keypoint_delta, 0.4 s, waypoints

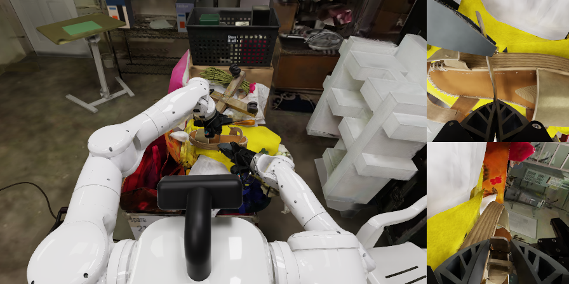R 37 713 723, -77 15 62, -31 -94 -15, 24. L 25 690 782, 29 90 33, -95 24 17, 2. Camera 1173, 0 69 72, 100 0 0

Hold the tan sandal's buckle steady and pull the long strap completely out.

R500500500498494499502506501 L490489523509491515500493516
